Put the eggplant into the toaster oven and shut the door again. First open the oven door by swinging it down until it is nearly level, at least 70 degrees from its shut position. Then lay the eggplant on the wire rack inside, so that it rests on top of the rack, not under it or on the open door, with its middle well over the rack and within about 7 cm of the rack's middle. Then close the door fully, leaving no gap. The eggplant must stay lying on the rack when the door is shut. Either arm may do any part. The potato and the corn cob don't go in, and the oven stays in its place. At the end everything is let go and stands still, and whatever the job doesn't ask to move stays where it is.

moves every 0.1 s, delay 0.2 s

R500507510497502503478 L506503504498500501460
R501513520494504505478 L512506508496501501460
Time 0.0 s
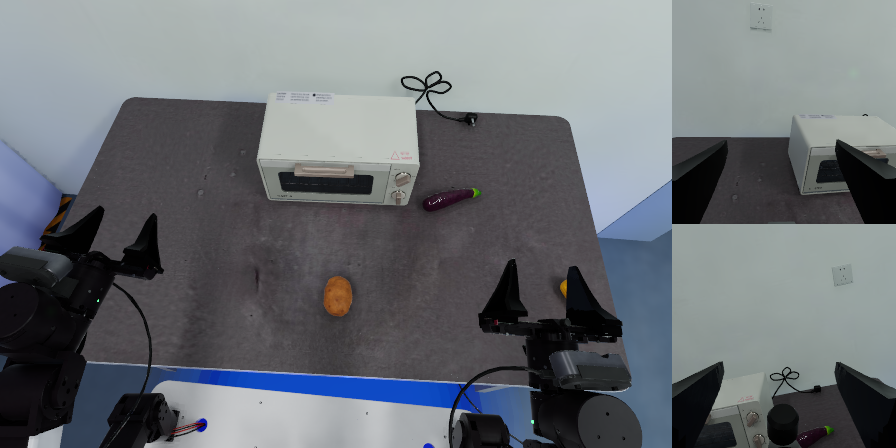C562 R568616298508485598597524496089 L422624324519505598598489482088

R504520528491506507487 L516507511495501502460
R505521529491507509500 L517506512495501503460
R504518525492506509500 L515504510496500503463
R505518525492506509500 L517505511495500503479
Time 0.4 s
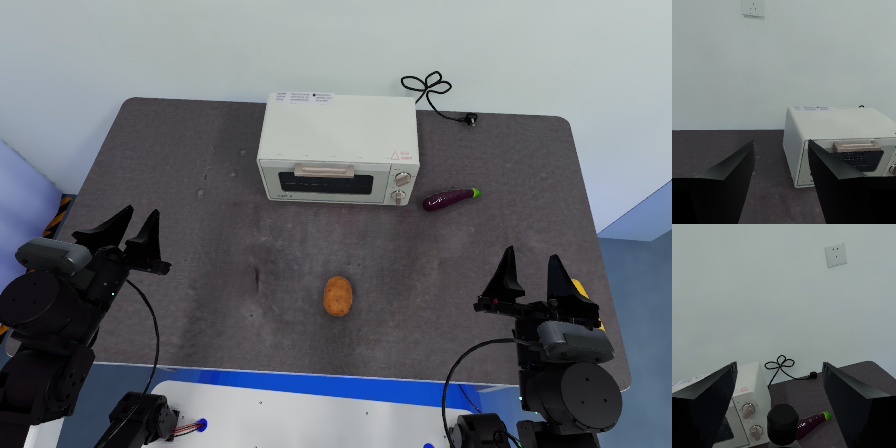C562 R568620305512493599596528490068 L427626327521510597597489480043

R506519527492506509500 L520506512494501503500
R506519527492506509500 L521507513493501503500
R506518527492507510500 L522508513493501503500
R506518528493507510500 L523507514493501503500
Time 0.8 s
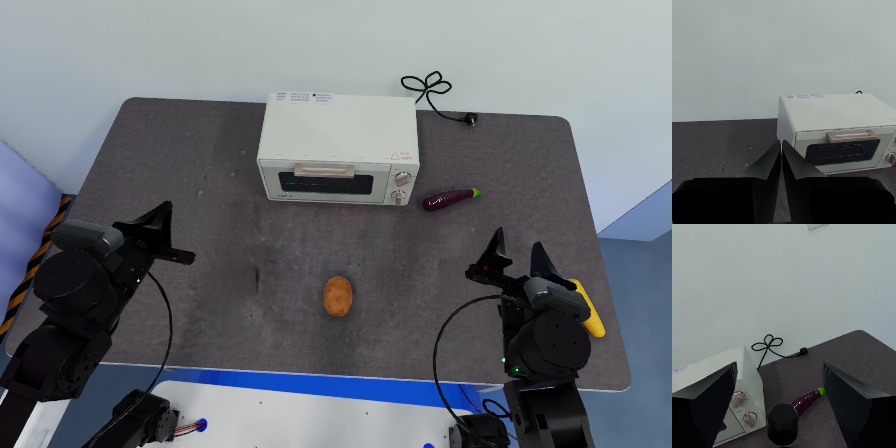C562 R570631317520510598591536478067 L436630332523519595597492479002

R507519527493507510500 L523507514493501503500
R507519527492507510500 L523507514493500503500
R506519528492507510500 L524507514493501502500
R505520527492507509500 L523507514493501502500
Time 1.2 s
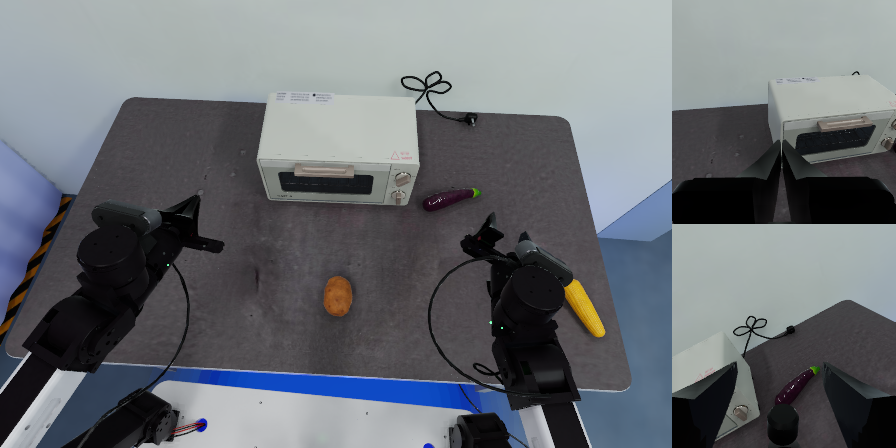C562 R572641328526525593584542465067 L445634337524530593597494477002

R505523526491507509500 L523507514493501502500
R505523527491507509500 L524508514493501503500
R505523527491507509500 L523509514493501503500
R503523527491507509500 L523509514493501503500
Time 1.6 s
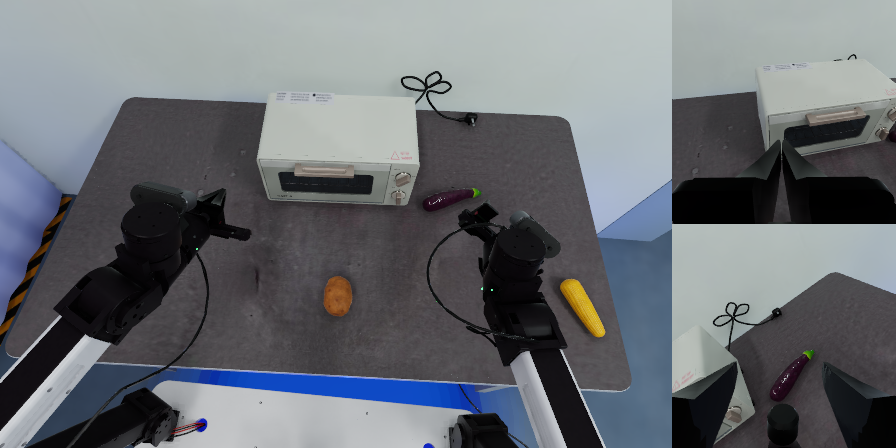C562 R574650338530539587576546453067 L454637342524539589597496475002

R502524527491507510500 L524509515493501503500
R501524526491507509500 L524509514493501503500
R500526526490507509500 L523510514493501503500
R498526527490507509500 L523510515492501503500
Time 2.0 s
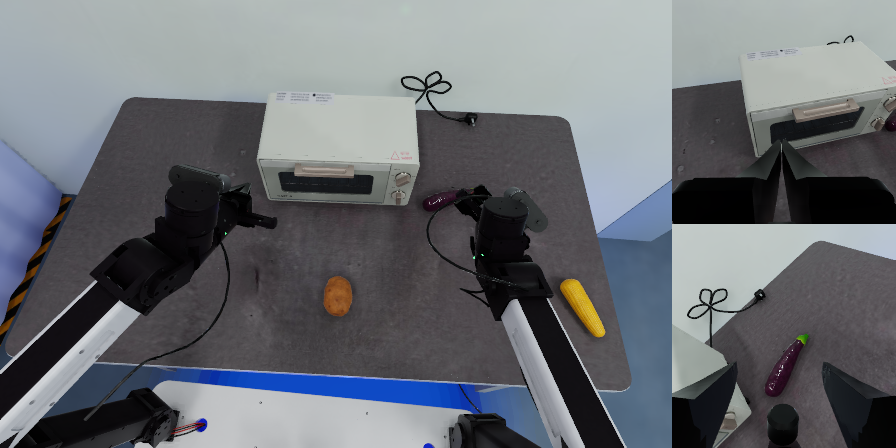C562 R575660348531553579566547442067 L463641347524548584596498473002

R497526526490507509500 L523510515492501503500
R495527525490507509500 L523512514492501503500
R493528525490507509500 L522513514493502503500
R492529524490507509500 L521513514493502502500
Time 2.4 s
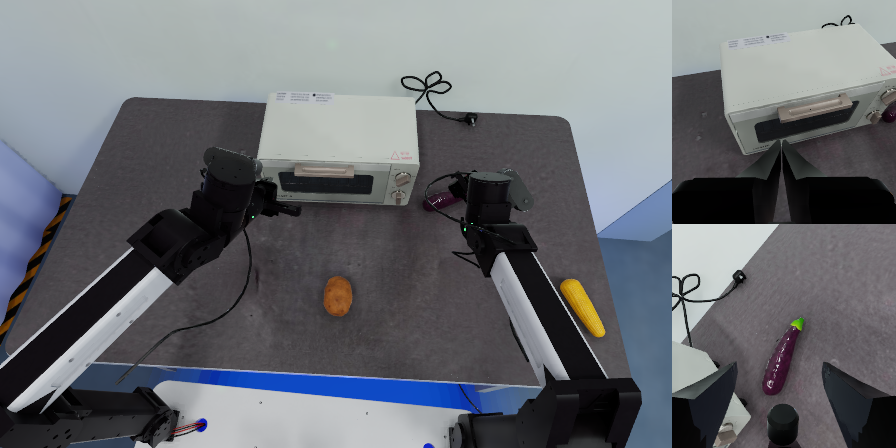C562 R575669358531566568556546431067 L472645352524557579596499472002

R490530523489507509500 L520513514493502502500
R489531522489507510500 L519514514493502502500
R489530519489506509500 L516514512493502502500
R490528515490505507500 L512513510494501502500
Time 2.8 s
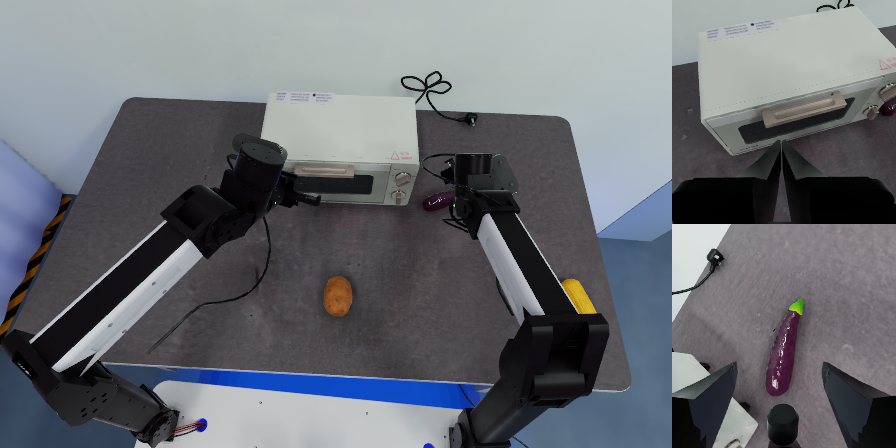C562 R573678367529576559546543422067 L478649357523563574595500470002

R492524511492505506500 L509511509495501502500
R493521508493504505500 L507510508496501502500
R495517507494503504500 L506509507497501501500
R496512504496502502500 L504507505
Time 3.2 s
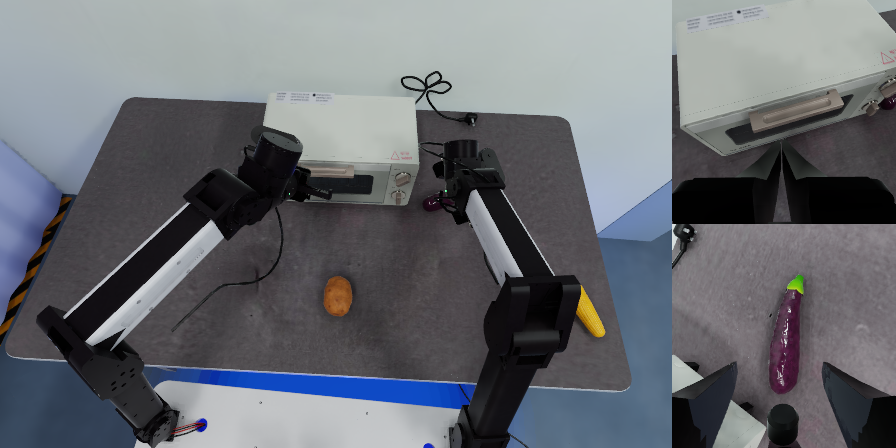C562 R570688374524585547536537414067 L483654361523569569595500468002

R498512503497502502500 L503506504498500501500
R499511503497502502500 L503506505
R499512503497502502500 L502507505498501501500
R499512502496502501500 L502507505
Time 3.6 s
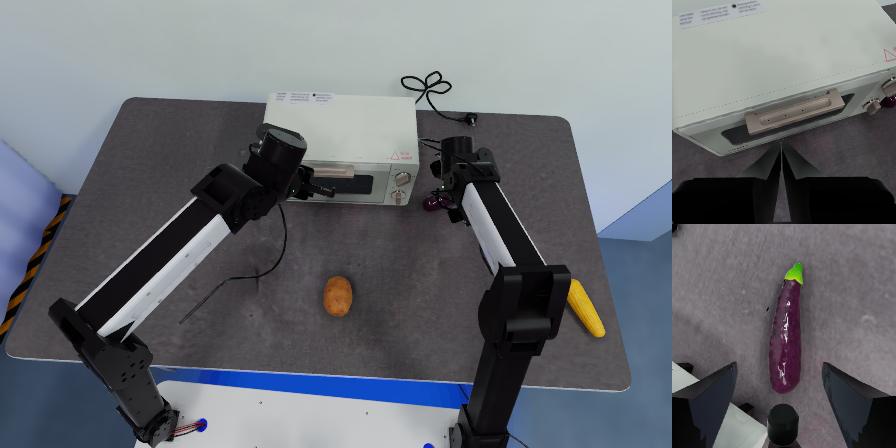C562 R569692376521588543532536412067 L485656363522570567595500468002

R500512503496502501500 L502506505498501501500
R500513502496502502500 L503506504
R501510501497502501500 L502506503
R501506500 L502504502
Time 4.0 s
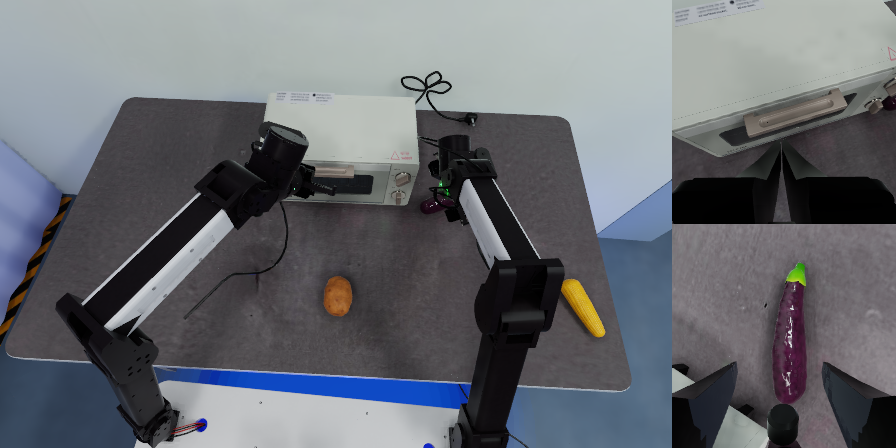C562 R568694377520589541530534411067 L485657364522571566595500468002

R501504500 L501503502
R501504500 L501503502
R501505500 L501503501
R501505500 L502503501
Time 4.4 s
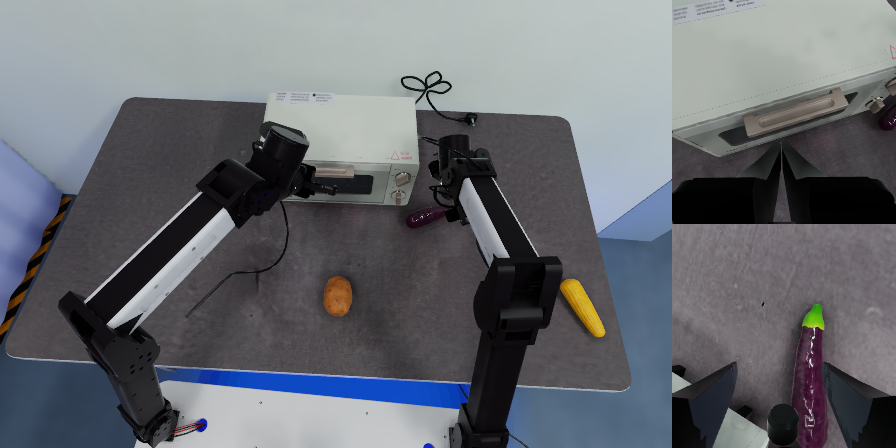C562 R568695377520590539529533410067 L485658364522572566595500468002

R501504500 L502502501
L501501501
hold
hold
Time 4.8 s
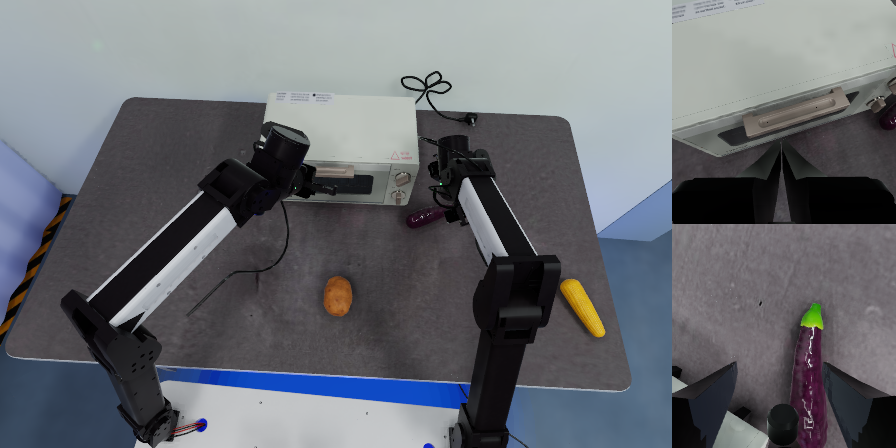C562 R568697377520590538529532410067 L485658365522572565595501467002

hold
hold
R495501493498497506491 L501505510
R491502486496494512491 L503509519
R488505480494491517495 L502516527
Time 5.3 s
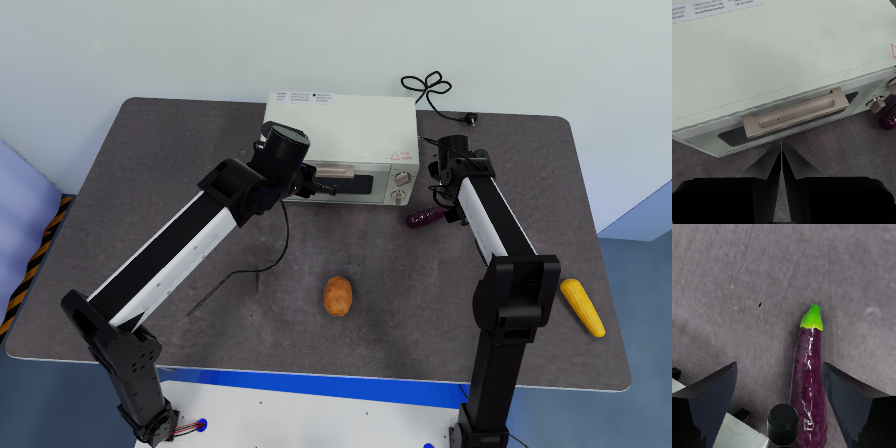C562 R568697377519590538529532410066 L485658365522572565594501467002

R489504479494491518500 L503519529
R486508482493490519500 L502520521
R485510485493490518500 L502521513
R483514493493490518500 L502516506
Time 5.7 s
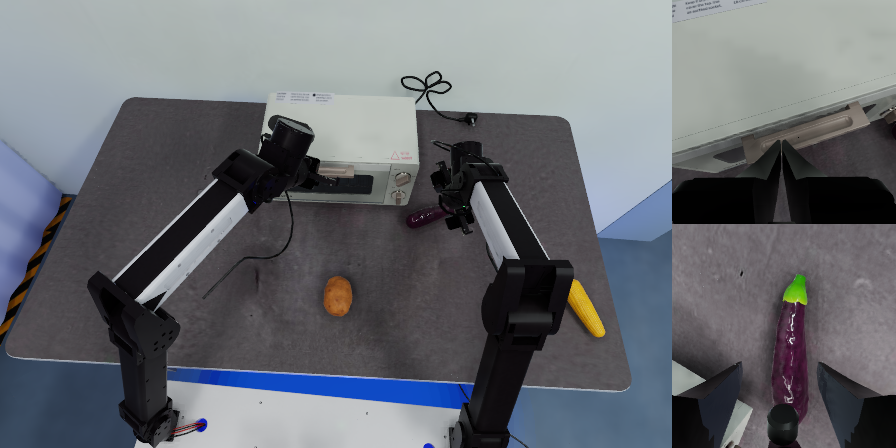C562 R565699370499595532529531410059 L486665374522573565595501467002

R483519499493490518500 L501514504
R485520502495493513500 L500508501
R488518504498496508500 L500504498
R491514504500498504500 L499505490
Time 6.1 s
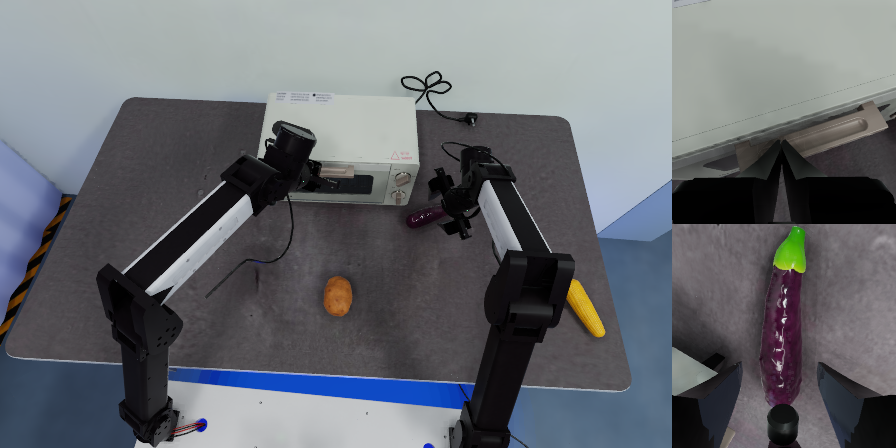C562 R561705369476594523531530410059 L487670376522572565594501467002

R492510505501498503500 L499506482
R495505503501498502466 L498509473
R496502501500499501466 L499512468
R497499501501499501478 L499517465
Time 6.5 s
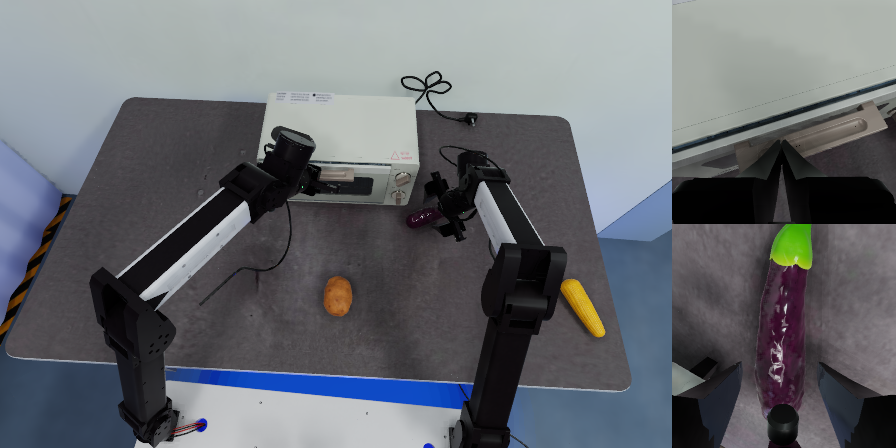C562 R559711370472593521532530410053 L487671373523571566594501467002

R497499500501499501487 L499520464
R497499500501499501488 L499517472
R497499500501499501488 L499520475
R497498500 L499523476
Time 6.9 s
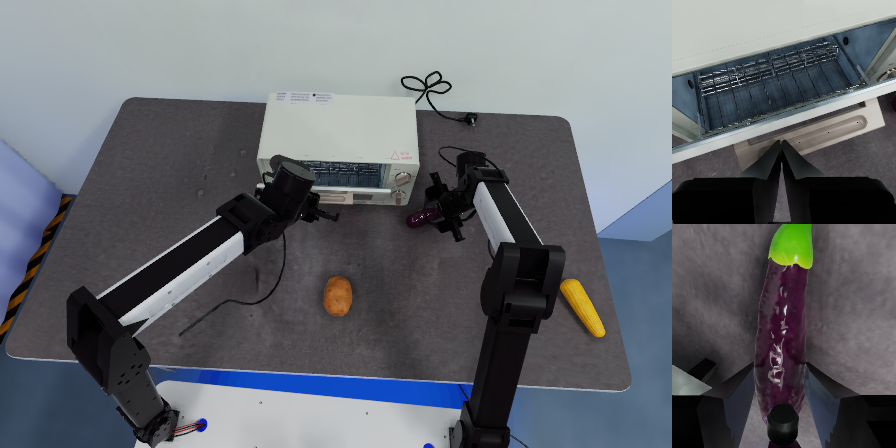C562 R558711370471593521532530410038 L486676360523572565594501466002

R498498500 L498522479
R498492498 L498525482
R498486497 L497527483502497499500
R499485497 L497524487502497499500
